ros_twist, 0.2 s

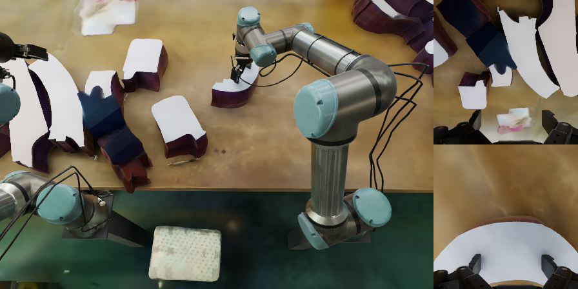R 579 -107 100, 1 0 -100, -83 56 -1, 88. L 371 527 448, 51 -1 -86, 2 100 0, 88. Camera -194 -20 1095, 41 2 -91, 1 -100 -1

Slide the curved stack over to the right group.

right_twist: {linear: {x: -0.005, y: -0.050, z: 0.001}, angular: {x: 0.01, y: 0.00, z: -0.01}}
right_gripper: {position: 0.087}
left_twist: {linear: {x: 0.000, y: 0.000, z: 0.000}, angular: {x: 0.00, y: 0.00, z: 0.00}}
left_gripper: {position: 0.088}
